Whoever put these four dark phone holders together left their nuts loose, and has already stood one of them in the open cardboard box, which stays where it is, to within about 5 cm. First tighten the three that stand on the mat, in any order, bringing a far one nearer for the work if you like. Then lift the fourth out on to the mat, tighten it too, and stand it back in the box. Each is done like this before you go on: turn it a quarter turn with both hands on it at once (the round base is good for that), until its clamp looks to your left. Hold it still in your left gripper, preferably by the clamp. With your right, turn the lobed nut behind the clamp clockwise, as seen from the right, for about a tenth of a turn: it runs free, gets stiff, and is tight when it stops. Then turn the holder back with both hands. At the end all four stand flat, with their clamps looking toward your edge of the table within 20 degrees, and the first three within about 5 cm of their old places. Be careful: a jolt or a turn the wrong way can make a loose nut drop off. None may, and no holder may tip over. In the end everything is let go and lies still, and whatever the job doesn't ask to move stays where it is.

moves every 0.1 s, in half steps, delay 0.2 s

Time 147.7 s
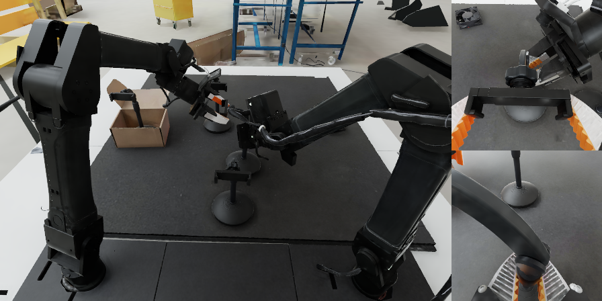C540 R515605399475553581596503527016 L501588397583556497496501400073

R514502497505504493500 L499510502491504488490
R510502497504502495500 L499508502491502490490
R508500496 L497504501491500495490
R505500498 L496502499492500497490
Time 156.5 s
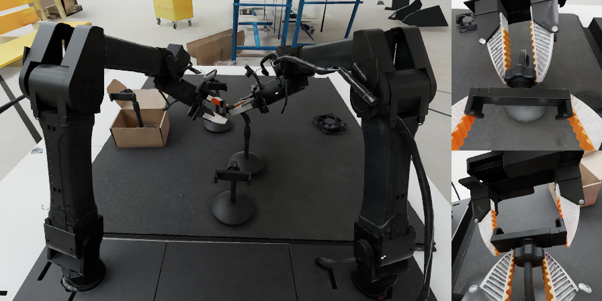C540 R503587398411545494507527596026 L500589399586550495495498400073

R505496487454502505490
R505496485456502505490
R505494485459500507490
R505494485460500505490
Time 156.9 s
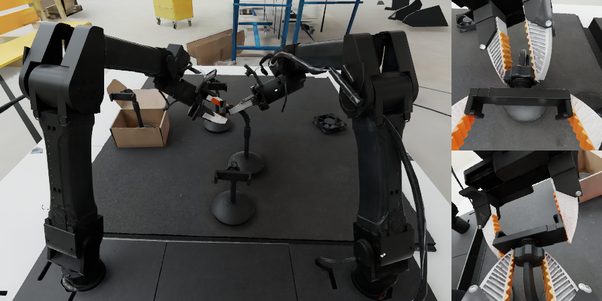C540 R503587398410542487507543590026 L500589399586550495495498400073

R507494486466500505490
R507494486473502505490
R507496486476502506490
R507496487476502506490
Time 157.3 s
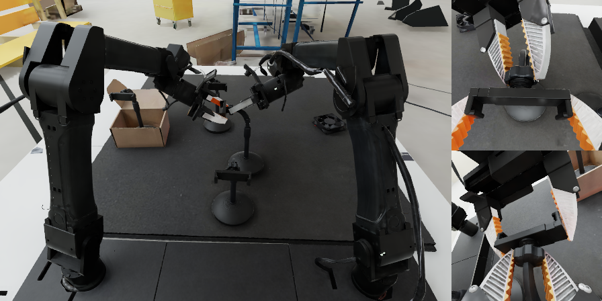C540 R503587398410541483507551586026 L500589399586550495495498400073

R505496487476502506490
R505496487476502506490
R507496487479502505490
R505496487480502503490
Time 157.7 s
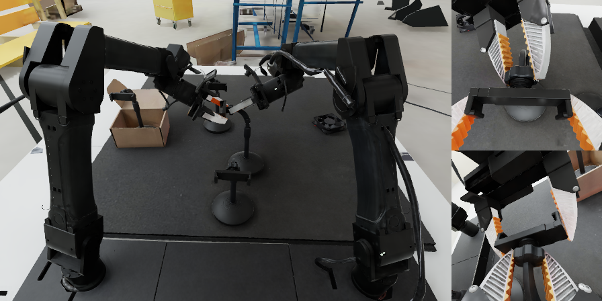C540 R503587398410540483507552585026 L500589399586550495495498400073

R505496487482500502490
R504496489485500501490
R504496489487500500490
R502496488489502500490
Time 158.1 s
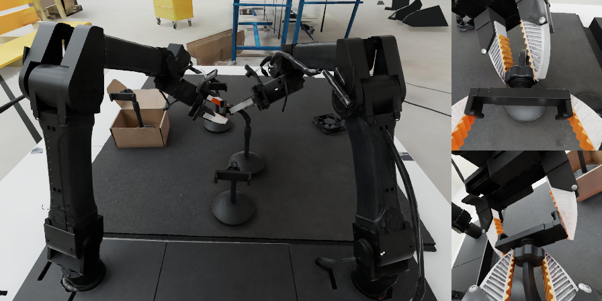C540 R503586398410538481506555583026 L500589399586550495496498400073

R502496488489502500490
R501498490492502499490
R501498490492500499490 L497502501
R501498492494500500490 L497502501
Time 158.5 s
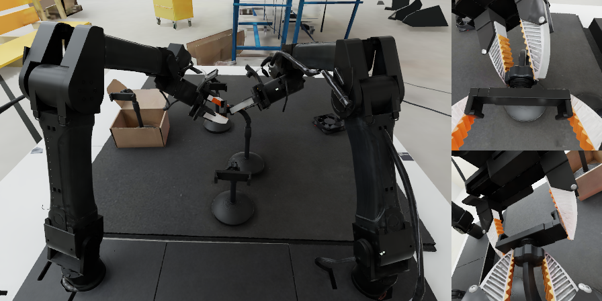C540 R504586397409537481506557582026 L500589399586550495496497400073

R501498492494500500490 L497502503
R498498493 L494504504
R498498495 L494504504506502500490
R498500495 L494502504506502500490
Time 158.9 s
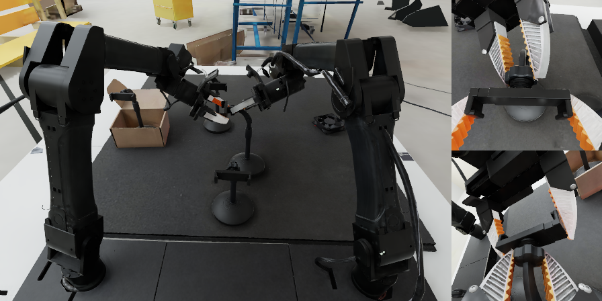C540 R504586397409537480506558581026 L501589398586550494496496400073

R498500495 L494504506506502500490
R498500495 L494504506506502500490
R499498496 L494502506506502500490
R499500496 L494502506506502500490
L494504506506502500490
R498500499501500498528 L494504506506502500490
R499500502501502498528 L494504506506502500490
R503500514516504497520 L495502509
R505494534537508498500 L494502511
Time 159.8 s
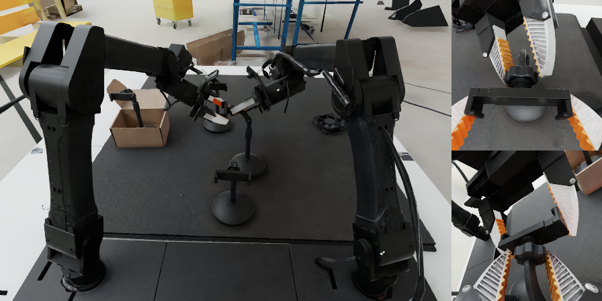C540 R504587395409536478508566575043 L501589397586550493494497400073

R512488543554514496500 L496502511
R522490546562522488500 L495500513
R534492548564532481500 L495500515500494500490
R542492555566540475500 L491500520500490500490
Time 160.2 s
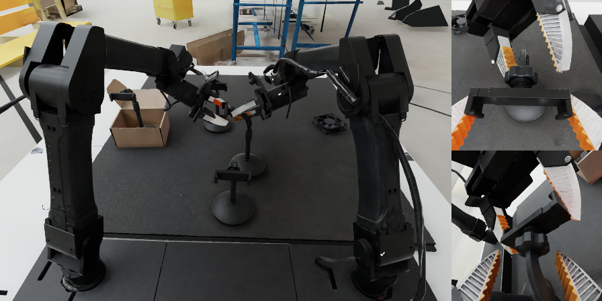C540 R505588392408534480511571569054 L501589396586551492491499400073

R546494561568544469505 L490500522499490502490
R547496564565548468505 L486500527499488502490
R542500566562552469500 L486500527499488502490
R539506569560556468500 L486500527501488503490
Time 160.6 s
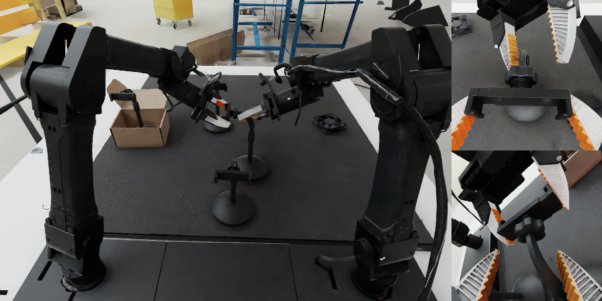C540 R511588390409542499527561574057 L503589395586550490489499401073

R533512569558558470500 L486500527501488503490
R530520570553562470500 L486500527501490503490
R524524564551562469500 L487500523499490502490
R515490576565558472500 L489500517504494501490
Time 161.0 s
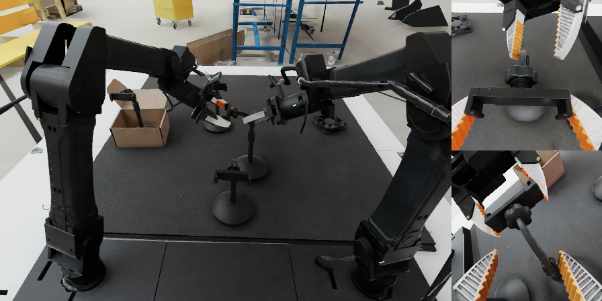C540 R516592389416550523549550571058 L503589395586550490490498401073

R516442599583558475500 L496502511508498503490
R517422608592558475500 L500504506508500503490
R514420609589558477500 L500504506508502503490
R515420607585558475500 L500502506508502503490
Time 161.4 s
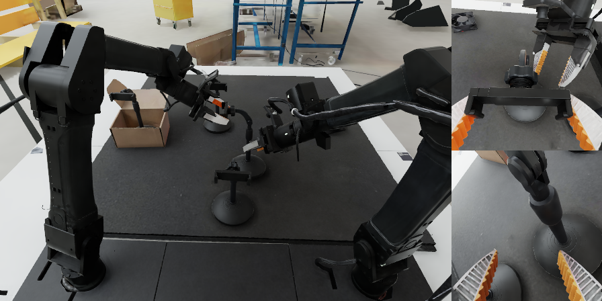C540 R518609383433565536571542556058 L501589397587549492494495400073

R512402608580546484496 L500502506508502503490
R512386608575534493500 L500502506508502503490
R512380604570526500500 L500502506508502503490
R505384593566518500500 L501502504506500502490
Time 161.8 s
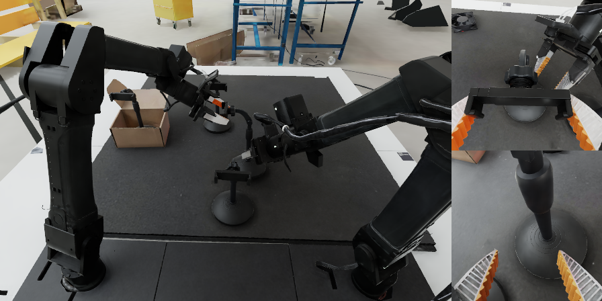C540 R518614384450569552584525547056 L501589397587549492494495400073

R497396590566526494500
R494406589566532488500
R491412584564532489500
R496422583557532490500
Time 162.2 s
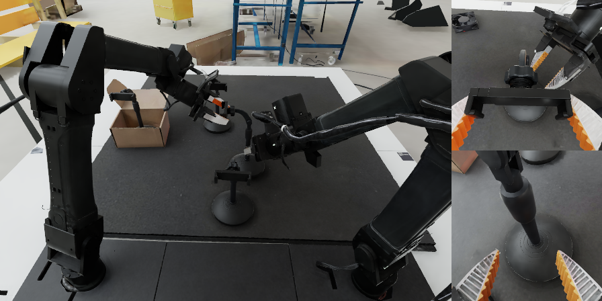C540 R520613387457568560588519543055 L501589397586550493494497400073

R500426583551532493500
R494424581551532495500
R491416580552526497500
R484410581551522501495
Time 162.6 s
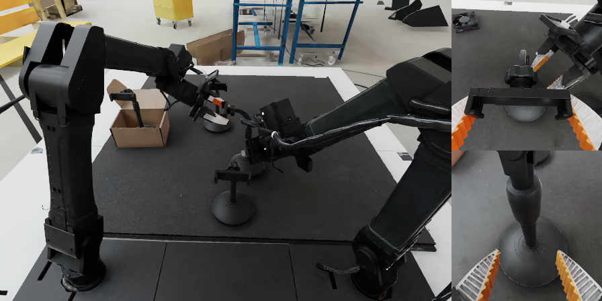C540 R519615388469568566593508536055 L501589398586550494494498400073

R479404584552520504495
R475402580551516506500 L501500496
R479402577549514507500 L501500496
R481402576548512509500 L501500496
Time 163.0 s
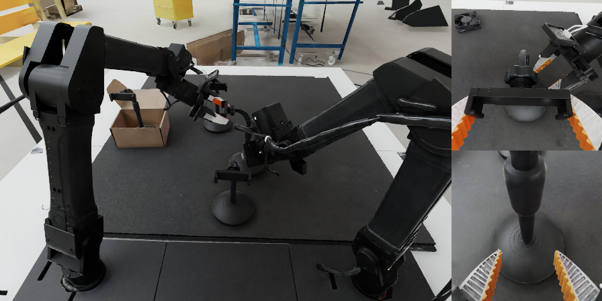C540 R519618388476569568595502531051 L501589398586551495494499400073

R481402576548512509500 L499500496
R482404574548510509500 L501500496
R483404572548510509500 L501500496
R483408566545508510500 L499500496
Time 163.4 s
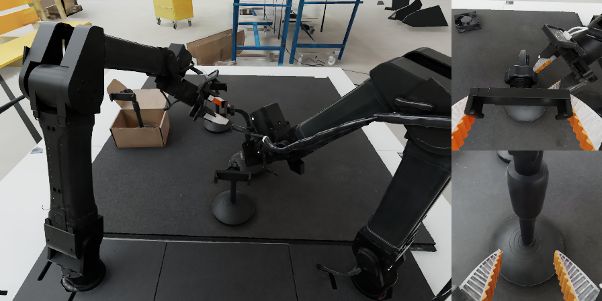C540 R519617389478568570596501530051 L501589398586551495494499400073

R485422554539506510500 L501500496
R490438541531504509500 L501500496
R491452531524504509500 L499500496
R489460524518502509500 L501500496
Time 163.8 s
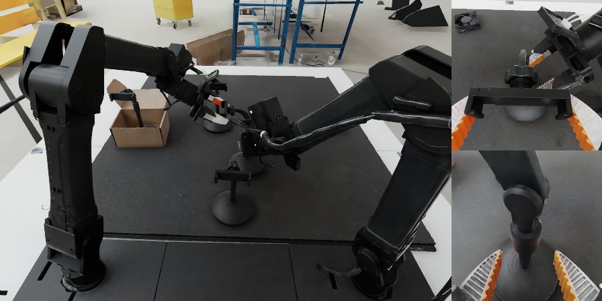C540 R518611395479560577596498527051 L501589398586551495494499400073

R489468517514500509500 L501500496
R489476513510500508500 L499500496
R493484508506500506500 L499500496
R494490504 L501500496
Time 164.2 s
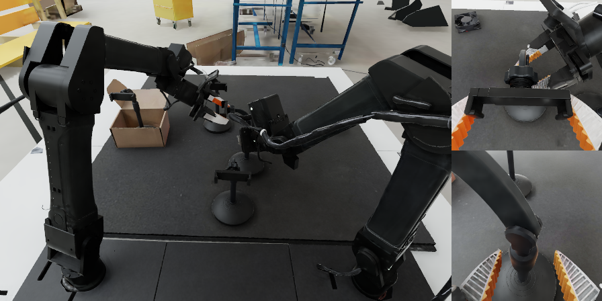C540 R517607397480555581597498526051 L501589398586551495494499400073

R497496501
hold
hold
hold
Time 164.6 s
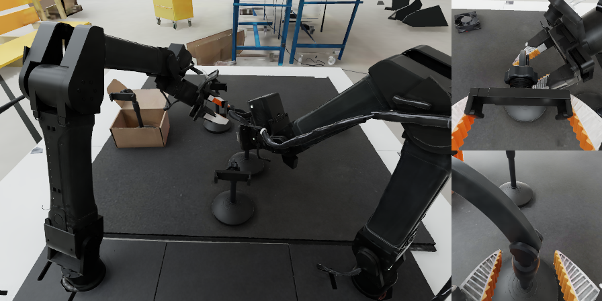C540 R517605398479552583597499526051 L501589398586551495494499400073

R496502499
R495502502
R495502502500500500471
R497504501500500500471
R499506497498500499473
R501506496498500499487 L501500496
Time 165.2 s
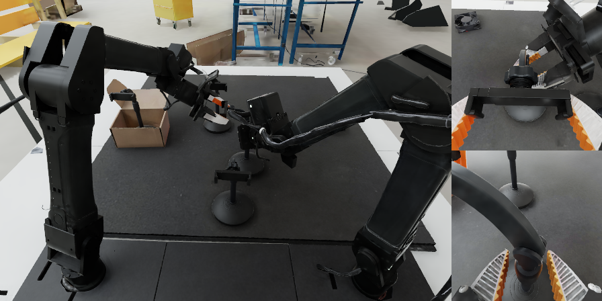C540 R516605399478552583597499526030 L501589398586551495494499400073

R501496496498500499493 L501490496
R503486497496500499494 L499480496
R501474496498500499494 L501468498
R499464496498498499494 L500456500
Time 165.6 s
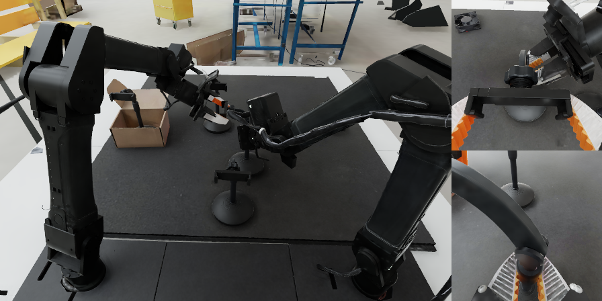C540 R516605399478552583597499526016 L501589398586551495494499400073

R498458495500490500504 L502452501501494498490
R496454494503484499500 L502450501503488497490
R493456495504472499500 L503452497506476496490
R491456497509460499500 L503452492508466496490
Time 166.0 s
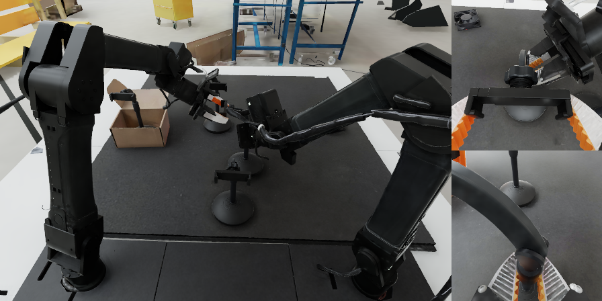C540 R515605398477555581596501527016 L500589398585552494496497400073

R487458493510448501500 L503452492510454497490
R493458495513442500500 L509452493512448496490
R496460492513440500500 L515454488512444496490
R497460490515440501500 L517454489514444497490
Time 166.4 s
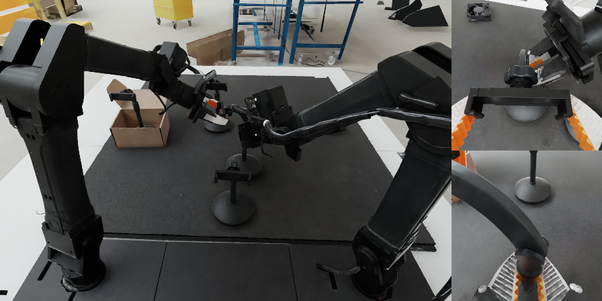C540 R513605397463557574590503543016 L499588395584553508513494401073

R498460489514440503500 L516456491513444494490
R497460490514438503500 L514460490513442494490
R494458492514436503500 L512460491511442493490
R491460495513436505500 L508460494512440496490
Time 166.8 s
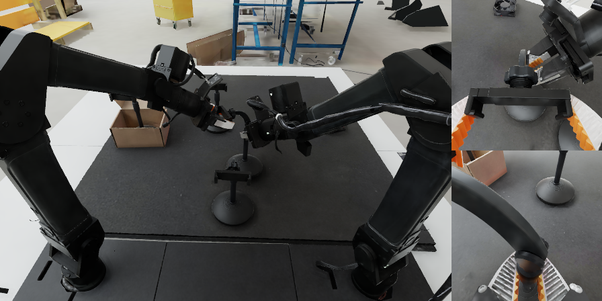C540 R513605396445557561576505565016 L501588390578555531540495408073

R489460496514436507500 L506462496512440496490
R488462492514434509500 L506464496512438496490
R490462488512434508500 L506466494512440496490
R490462486511434510500 L506464494510440495490
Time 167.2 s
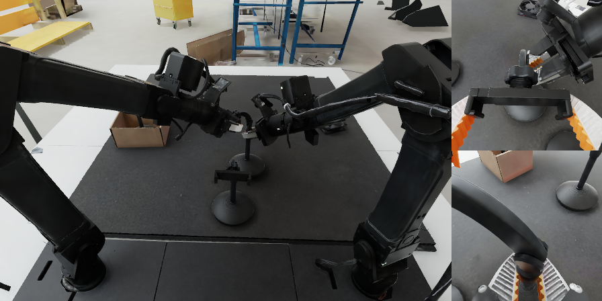C540 R514604396431557544556505583016 L504588386565556551563497422073

R492462482510434512500 L507466492510440495490
R493464478508434513500 L510466491510442497490
R497466478503440514500 L514470490507446498490
R502470475499446515500 L518472492505452498490
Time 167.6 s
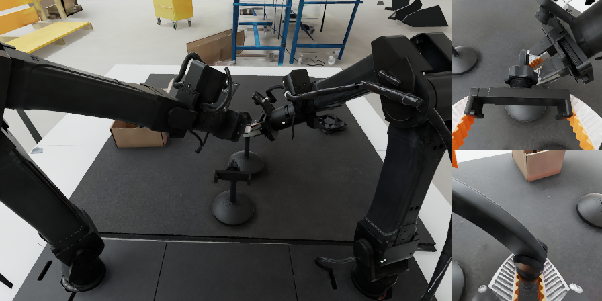C540 R513603396421556523530503595016 L506587384547554570583500444073

R504470472497450514500 L519474490503458497490
R505472468495452513500 L517476489503460499490
R507472469495454515500 L519476488503462499490
R508470467492456516500 L519476488502464501490
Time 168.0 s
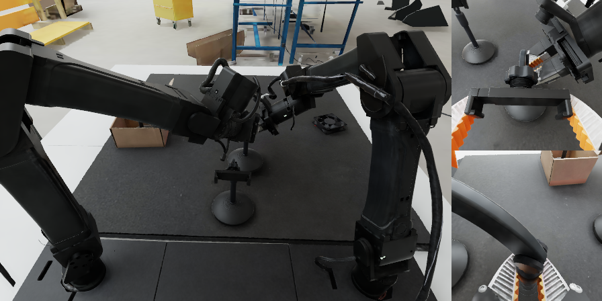C540 R512603397417556504505501600016 L509586383527552581595501467073

R508472467492462516500 L520476486502468501490
R507470469490464516500 L520476486502474501490
R506470472492474516500 L518476485502482501490
R506472479492480516500 L519474488502488501490
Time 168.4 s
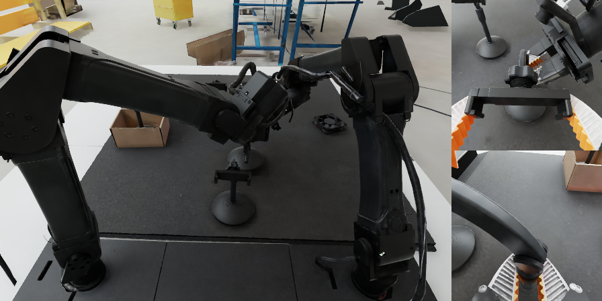C540 R512602397419557487484500599016 L512586383510552585599501487073

R506482479492488516500 L518482485
R504490482492494516500 L517488489
R504496482492498516500 L514496490
R504498484492498516500 L514496490
